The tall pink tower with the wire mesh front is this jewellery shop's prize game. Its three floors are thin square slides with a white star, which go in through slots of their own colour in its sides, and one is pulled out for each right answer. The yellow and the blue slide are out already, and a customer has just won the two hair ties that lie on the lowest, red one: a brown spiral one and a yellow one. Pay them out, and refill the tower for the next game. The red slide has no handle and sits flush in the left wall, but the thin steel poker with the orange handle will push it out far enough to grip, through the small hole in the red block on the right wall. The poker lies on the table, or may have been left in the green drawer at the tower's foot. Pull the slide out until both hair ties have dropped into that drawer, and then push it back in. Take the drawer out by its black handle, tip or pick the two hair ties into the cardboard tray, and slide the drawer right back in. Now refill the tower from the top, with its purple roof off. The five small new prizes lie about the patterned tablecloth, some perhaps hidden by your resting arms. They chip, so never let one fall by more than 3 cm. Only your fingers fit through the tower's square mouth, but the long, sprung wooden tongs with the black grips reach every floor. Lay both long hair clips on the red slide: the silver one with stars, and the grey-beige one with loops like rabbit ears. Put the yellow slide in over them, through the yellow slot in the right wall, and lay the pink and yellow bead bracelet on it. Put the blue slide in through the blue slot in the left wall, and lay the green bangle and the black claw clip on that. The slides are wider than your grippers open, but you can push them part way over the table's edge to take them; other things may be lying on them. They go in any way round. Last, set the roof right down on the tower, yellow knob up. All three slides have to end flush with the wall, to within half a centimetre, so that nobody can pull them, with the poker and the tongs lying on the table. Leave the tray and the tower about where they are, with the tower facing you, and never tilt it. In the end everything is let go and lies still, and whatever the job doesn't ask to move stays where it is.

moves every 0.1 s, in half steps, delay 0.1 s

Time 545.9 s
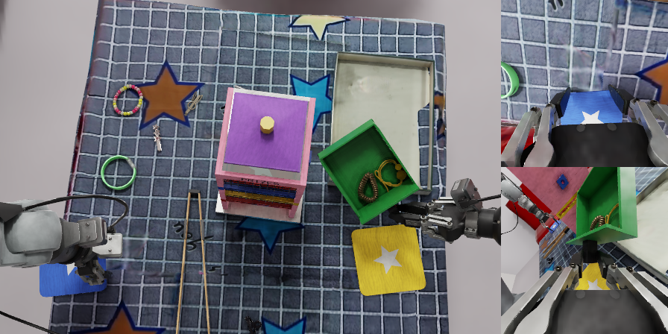C575 R565763302418551525552551569027e636678208 L432791287512599502510501401069e379638269

R512494570504504481490
R511484582507504478490
R506488557504502485490
R510488556504502485490
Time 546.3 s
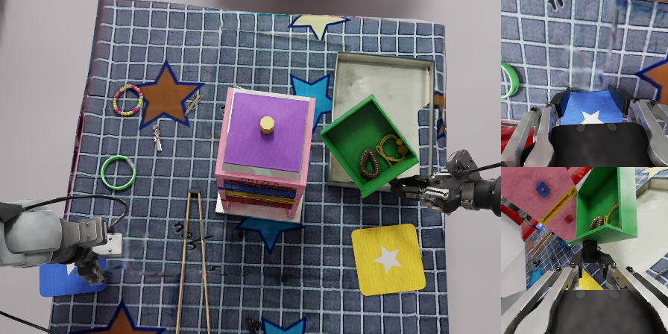C575 R567762316426562527560541569027e635683214 L432791287512599502510501401069e379638269

R520496567503502476490
R521490576503504476490
R524488576505504475490
R528494575504504471490
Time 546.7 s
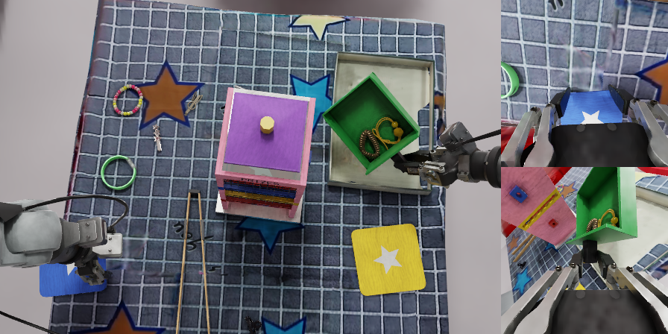C575 R571763326437573528566531568027e634686219 L432791287512599502510501401069e379638269

R523490564503504476490e497494548
R522492563506502474490e498484550
R533500565507502464490
R523500550512498465490
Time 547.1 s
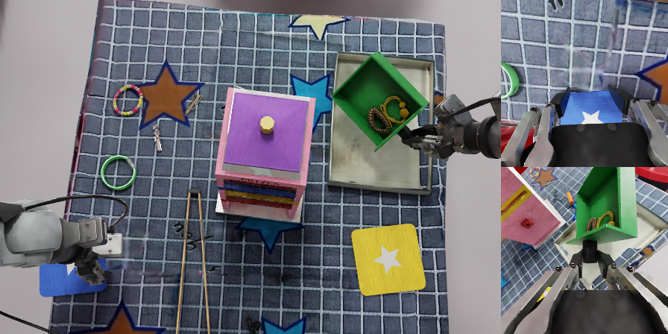C575 R576764340457585531573512568027e633684229 L432791287512599502510501401069e379638269

R518502526517492464490
R508510504519488467490
R502510496520486469490
R501508494520488469490
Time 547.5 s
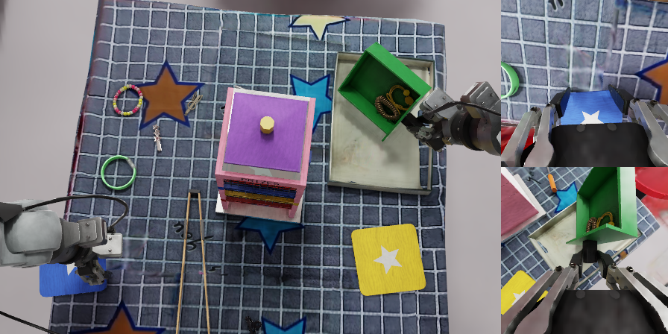C575 R579766344477588541567484572027e634678233 L432791287512599502510501401069e379638269

R498508490520488469490
R498504487520486469490
R501502487520486469490
R502494492520488469490
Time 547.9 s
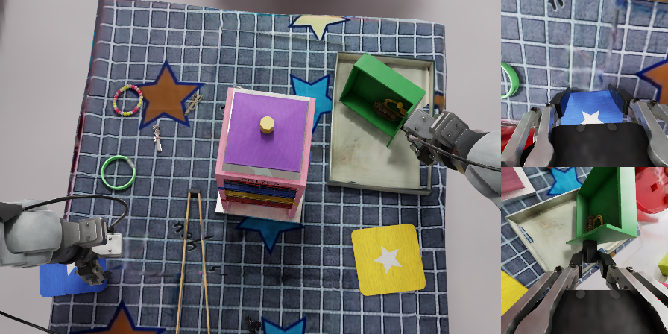C575 R580768342491586551556462574027e636675231 L432791287512599502510501401069e379638269

R500490490520488469490
R503486491522486468490
R505488489520486466490
R504488488519488467490e485420569
